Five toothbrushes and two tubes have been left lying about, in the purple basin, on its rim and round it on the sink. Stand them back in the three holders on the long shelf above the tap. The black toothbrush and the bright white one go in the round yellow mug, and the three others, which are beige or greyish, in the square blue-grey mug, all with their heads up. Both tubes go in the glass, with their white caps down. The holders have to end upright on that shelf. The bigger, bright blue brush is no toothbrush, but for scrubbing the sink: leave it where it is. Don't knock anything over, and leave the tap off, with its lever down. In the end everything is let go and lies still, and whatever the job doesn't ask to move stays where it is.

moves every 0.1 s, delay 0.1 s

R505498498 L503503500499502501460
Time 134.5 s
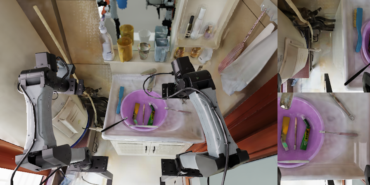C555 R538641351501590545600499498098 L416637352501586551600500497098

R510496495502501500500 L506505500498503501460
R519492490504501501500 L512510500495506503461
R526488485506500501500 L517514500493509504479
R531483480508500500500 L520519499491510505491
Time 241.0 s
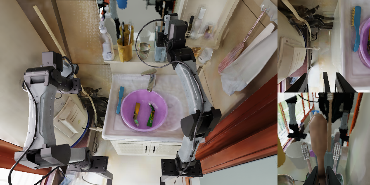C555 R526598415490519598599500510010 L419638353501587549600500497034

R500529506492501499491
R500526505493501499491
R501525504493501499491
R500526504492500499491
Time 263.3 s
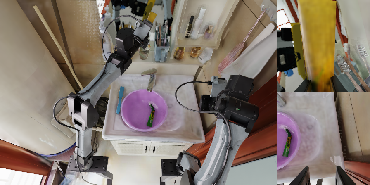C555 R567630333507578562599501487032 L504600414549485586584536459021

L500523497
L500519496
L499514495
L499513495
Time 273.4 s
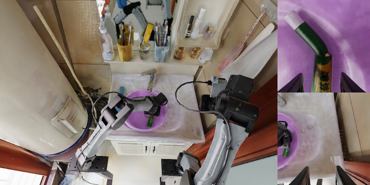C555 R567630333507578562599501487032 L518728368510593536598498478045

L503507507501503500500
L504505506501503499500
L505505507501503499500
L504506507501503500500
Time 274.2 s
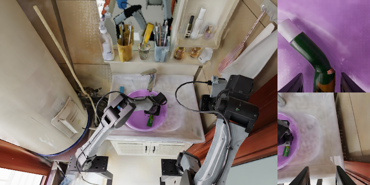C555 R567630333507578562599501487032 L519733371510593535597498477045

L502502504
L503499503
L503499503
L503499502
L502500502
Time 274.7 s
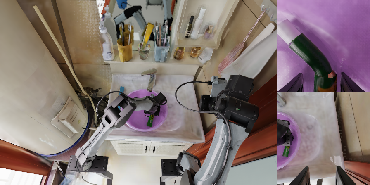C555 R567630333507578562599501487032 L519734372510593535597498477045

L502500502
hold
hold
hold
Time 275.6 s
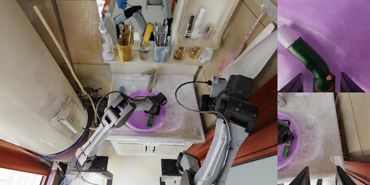C555 R567630333507578562599501487032 L519734372511593536597498475044

L499501499499499500490
L499501498499499500490
L499500499499499500490
L499498499500500500490
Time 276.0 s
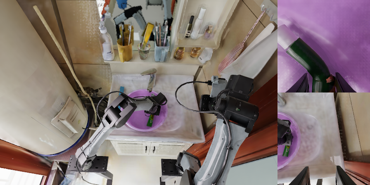C555 R567630333507578562599501487032 L519734372511593536597499475032

L499498499500500500490
L499498499500500500490
L499498499500500500490
L499498499500500500490
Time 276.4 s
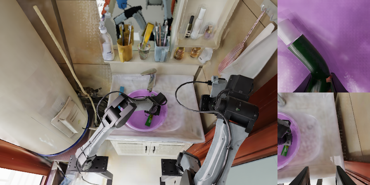C555 R567630333507578562599501487032 L519734372511593536597499475021

L499498499500500500490
L499498499500500500495
L499499499500500500495
L499499499500500500495
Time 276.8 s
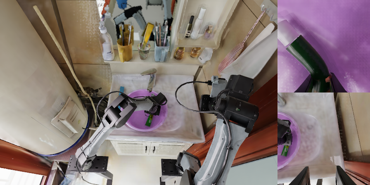C555 R567630333507578562599501487032 L519734372511593536597499475019

L499499499500500500505
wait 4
L500498500
L500498500
hold
L501498500
L501498500
L501498501
L501498501
L497494499
L494491496
L488484493
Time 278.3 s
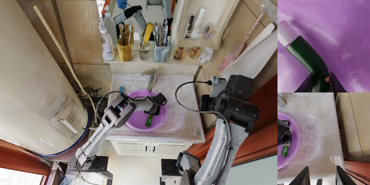C555 R567630333507578562599501487032 L518734371510593536597499475019

L485478492
L477475494499498498500
L471475496498497497500
L474482500497497497500
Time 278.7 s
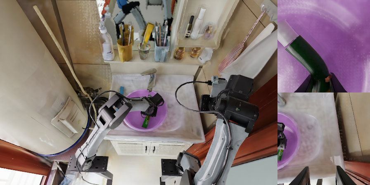C555 R567630333507578562599501487032 L511729367509593534597500476019

R499500500501499500528 L473484500495496497500
R498500501502498500528 L471483499492495496500
R497500501502497500513 L466480497490494496500
R495500502504495500500 L472471499492495495500
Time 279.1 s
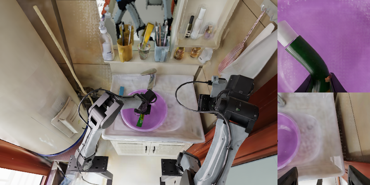C555 R567629333507578562599501487059 L500723367508595530598497483019

R494501502504493499500 L479466497493496494500
R492502503505492499500 L484463494494497494500
R493502502504493499500 L490472495495499495500
R491502503504491499500 L490473495495498495500
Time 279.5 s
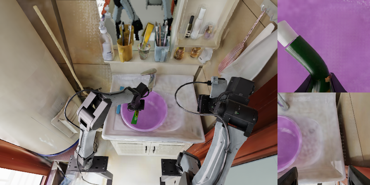C555 R566629333506574567600501491059 L491711366510596524599493490019

R490502504505490499500 L487471493493498494500
R489502504507488498500 L486464494493497493500
R490502503505490499500 L493467499496497493500
R488502503506488499500 L497465499496497491500
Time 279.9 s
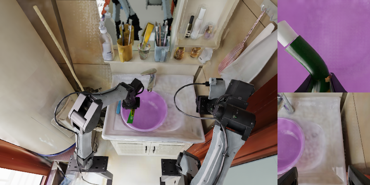C555 R564628334502570571600500498059 L484703363511598517599490495019

R487502505508487498500 L498461498494496490500
R485502505509485498500 L495454497493494488500
R487502503506487498500 L501460502497495488500
R486502504507486498500 L507459499495495486500
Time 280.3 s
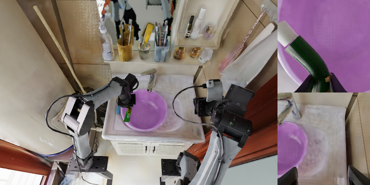C555 R560627335496563577600497507059 L480693360515598510599484501019

R484502505510484497500 L510458493491494485500
R484502504510485498500 L511460494491494485500
R481502504511482497500 L519457495490492483500
R479501505513480497500 L526456492487491481500
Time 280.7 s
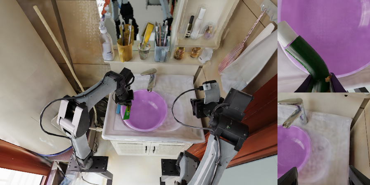C555 R557627336489556582598493518059 L480682357524597502596476510019

R482502503509484498500 L524466495490493484500
R481502502510483498500 L530469495489493483500
R480501503512482497500 L534470493485493482500
R483502502510484497500 L531475496487494485500
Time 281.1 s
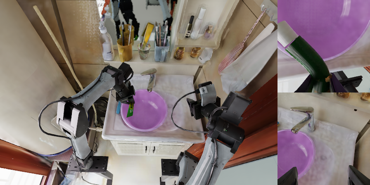C555 R553627337478547586594488531059 L485672354538593495591464520019

R482502501511483498500 L537479495485494485500
R482502502513482497500 L541482494482494484500
R483502501511484498500 L538484494484495486500
R481502499511483498500 L541482493483496485500
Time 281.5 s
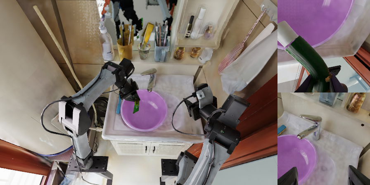C555 R549627338469538587590482540059 L491665354549587490584456530019

R481502499512483498500 L544479493482496485500
R483502499511485498500 L540482494483497486500
R483503498511484498500 L542481493481497486500
R483503498512483498500 L545478495480496485500
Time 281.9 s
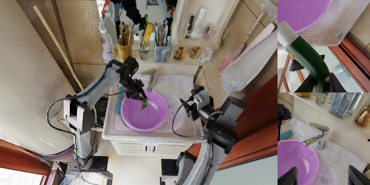C555 R545627338456528585582473551059 L502659352561577481576450542019

R484504497511484498500 L541480496482497486500
R484504496512483499500 L541479497481497486500
R484503496513483498500 L539479498481498486500
R485503496510485499500 L535482498484499488500
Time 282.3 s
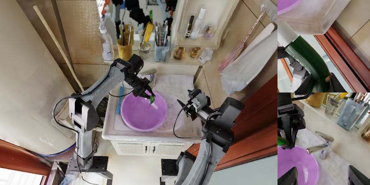C555 R541627338445519581573464558059 L512654352571566475567448553019

R486503495509486500500 L531485497484500489500
R487504495509486500500 L528486498486500490500
R488505495508487500500 L525487499487500491500
R490505495506490501500 L520490498489501493500
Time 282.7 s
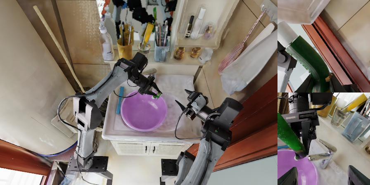C555 R539627337436512576566457562059 L520650353577556471560448560019

R492504496505491501500 L518492498490502494500
R492505496503492502500 L518493499491502494500
R492505497502492502500 L518493500492502494500
R493506497501492503500 L517494499492503494500
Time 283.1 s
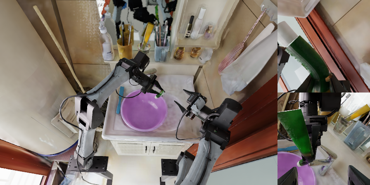C555 R537627336431508572561451563059 L523647353580551469557450565019

R494506497500493503500 L515495499493503495500
R494506498500493503500 L515495499493503495500
R494507499501493503500 L516495500494503495500
R495507499499494504500 L514496499495503495500
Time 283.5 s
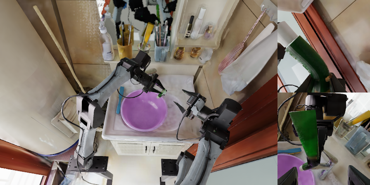C555 R536627336428505569557447563059 L525645353581548467556451567019

R495508498496495505500 L512499499495503496500
R496507498496496504500 L510500498496503496500
R497507499497497503500 L509501499496503497500
R497506499497497502500 L508502498496503497500
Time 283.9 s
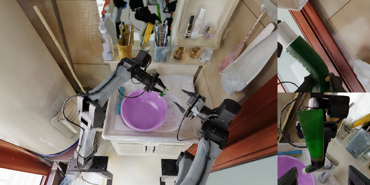C555 R536627336426503568556448564059 L526644353582546467555451568019

R498506500497498502500 L508502497496504497500
R499502500 L507502498497503498500
L505501499498502498500
L502498500
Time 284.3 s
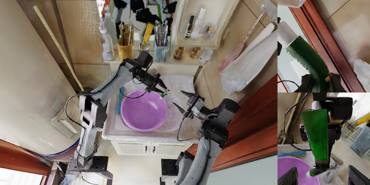C555 R536629336425504566557452567059 L528646353582544464556452568019

L501497500
L500498501
hold
hold
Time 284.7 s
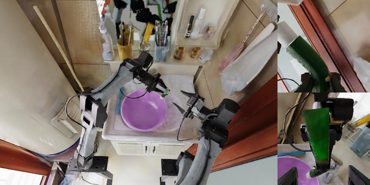C555 R535629336425504566556451567059 L528645353582543463556452568019

R499501501
R498501502
R497503504501502500500
R496506505500503501500
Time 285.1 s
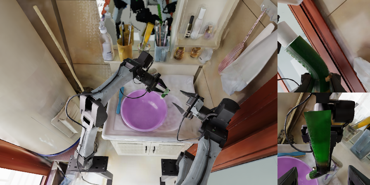C555 R534629336424503565554448566059 L528645353582543463556452568019

R494507507498505503500
R493507510497506504500
R491505515497507505500
R491503518497508506500
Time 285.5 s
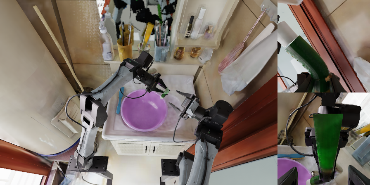C555 R530630336422501563552444565059 L528645353582543463556452568019

R496502516497508505500
R499502516496509505500
R499502517497508504500
R499502517497507503500
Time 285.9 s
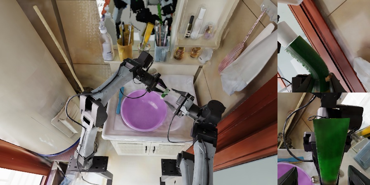C555 R526630339423499564554445564059 L528645353582543463556452568019

R501503516496507503500
R502502514497506502500
R501499512499506502500
R500498512500505502500
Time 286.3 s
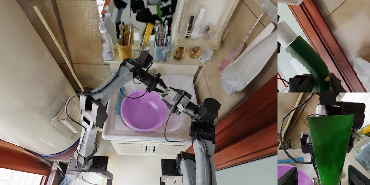C555 R524631342424500565555447565059 L528645353582543463556452568019

R499497512500505502500
R501499511498505502500
R503499509498505502500
R505497506499505502500
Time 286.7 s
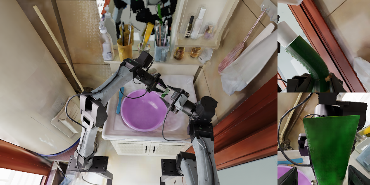C555 R522631344424500565556447564059 L528645353582543463556452568019

R505496505500504502495
R504496504500504501495
R504497504500504501490
R504497503500503501490
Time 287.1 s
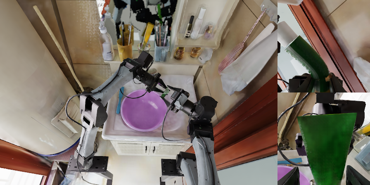C555 R522631345425500567557448563053 L528645353582543463556452568019

R502497502500502501490
R501497501500501501490
R501497500501501500490
R500497499501500500490
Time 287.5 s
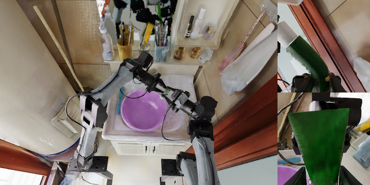C555 R523631346427500568559449563038 L528645353582543463556452568019

R500498499501500500490
R499498499501499500490
R499498498501499500490
R499498498501499499490
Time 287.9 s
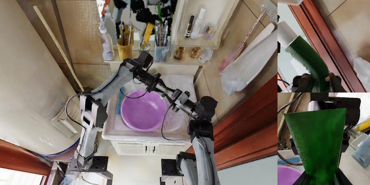C555 R523631346428500569560449562025 L528645353582543463556452568019

R499499499501499499490
R499499499501499499490
R500499499501500500495
R500499499501500500495
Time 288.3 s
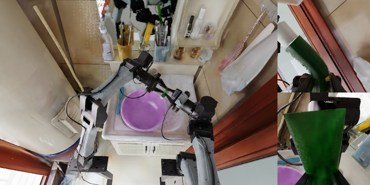C555 R523631346428500569560449562022 L528645353582543463555452568019

R500499500500500500495
R500500500500500500505
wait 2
L500500500500500500524
L500500500500500500524
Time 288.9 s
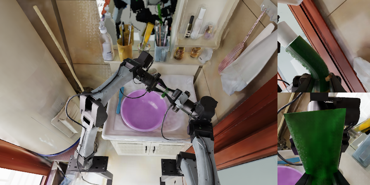C555 R523631346428500569560449562023 L528645353583542463555452568024

L500502499500500501513
L500502499
L500502500
hold
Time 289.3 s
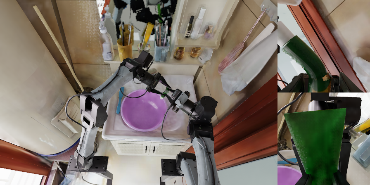C555 R523631346427499569559449562023 L528644353583543463555451568042

L496500501
L493498502
L488493505
L484489509502501498500
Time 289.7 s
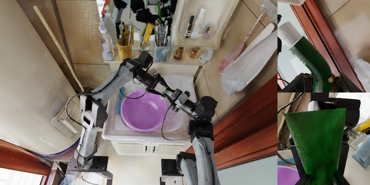C555 R523631346427499569559449562023 L527645352581544462557455569042

R503500497 L476486514504500497500
R506501494 L472485516506501497500
R504494496 L465489512512501499500
R500488498 L462493511518502500500
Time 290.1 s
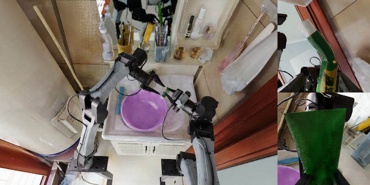C555 R524631346428499569560449562023 L519643355580546462557458571042

R498484500 L464496507519502502500
R495473506501500501500 L461496503523503504500
R491467512 L457494499526503506500
R492475512 L464492497522503505500
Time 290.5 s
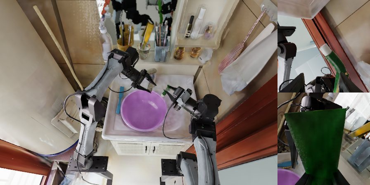C555 R523624345427498568559448562023 L508645358577555468560453564042

R493475516498503502500 L465494497520503506500
R491473519497504503500 L466500497518503507500
R489468522498505503500 L464503498518502508500
R489467524498506503500 L462501498518502509500
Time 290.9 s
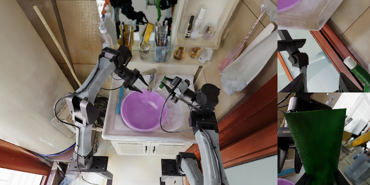C555 R519614350426498567558448563023 L499645358572565477565447555042

R489468526498507503500 L462499497518503509500
R489467527499507503500 L462500497518503509500
R494480521498506503500 L471500497514503507500
R494479521498506503500 L470500497514503508500
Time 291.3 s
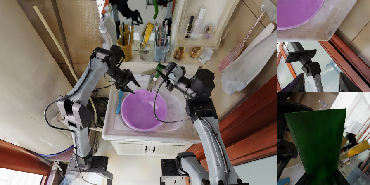C555 R513604358428497569561450562023 L489645358566574486571446546042

R490476524498506503500 L468500496514504509500
R486471529499506503500 L462500497516504510500
R492481522498506502500 L470498496513503507500
R493483524498507502500 L469497496513503508500
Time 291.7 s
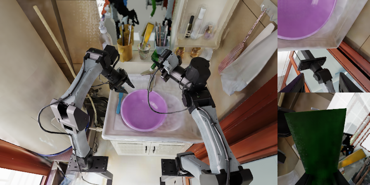C555 R509597363429496571563451560023 L482646358560580492575447539042

R490481528498507503500 L467499495513504509500
R486476533499507503500 L461499496515504511500
R492487525498506502500 L470498496512504509500
R495490528498507502500 L468497495513504509500
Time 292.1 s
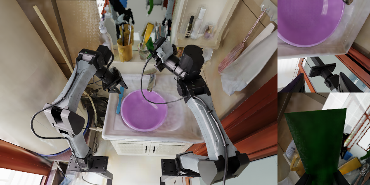C555 R504589372433494574567452557023 L472646358553585501581450531042

R494488533498507502500 L465498495513504510500
R491486539499507502500 L459497495514504512500
R494494544498508502500 L455495496516505514500
R497499545498509501500 L451495495517506516500
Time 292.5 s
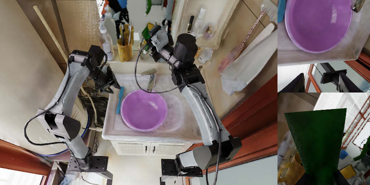C555 R501584383437493577570452553023 L463646357545589509586454524042

R499501537498508501500 L458496494514506514500
R500502533498507501500 L457495494514506515500
R501501531499506501500 L454494493514507516500
R501501527499505501500 L458495494512506515500
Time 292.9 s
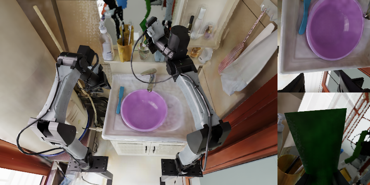C555 R501584394442494581574453549023 L453644357535592519591462516042

R501505526498505500500 L457493493513506516500
R502505526498505500500 L455493492513506517500
R503504521499505500500 L460494493512506515500
R503504514499504500500 L462493495512506516500
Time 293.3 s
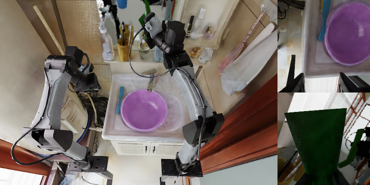C555 R500584402445493583575453546023 L440642355524593528596472509042

R503504509499503500500 L465494495511506515500
R503501506 L468495495510505514500
R503501505 L472495494509505513500
R503502505 L476496494508504511500
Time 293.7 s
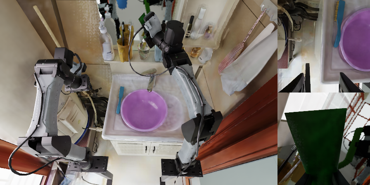C555 R500584404446493584576453545023 L429640355513591539599485503042

R502503505 L479496494506503510500
R501503504 L482497494505503509500
R501503503 L487498495504503507500
R501501502 L488498495504502506500
